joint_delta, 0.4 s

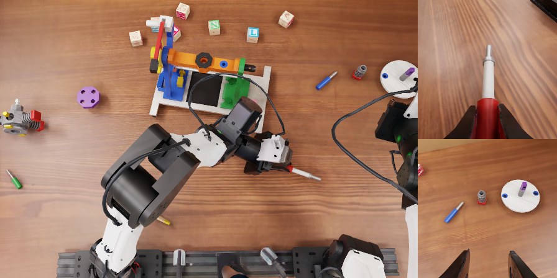R joints -18 55 49 -32 -1 -1, 298 -342 238, 76 -23 -61, -29 -96 0, 30. L joints -43 122 61 9 56 45, 225 -148 44, -31 -85 -43, -94 34 1, 17. Camera 37 35 886, 30 0 -95, -1 -100 -1

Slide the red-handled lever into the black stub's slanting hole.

R500500500500500500499 L499498498507502498486
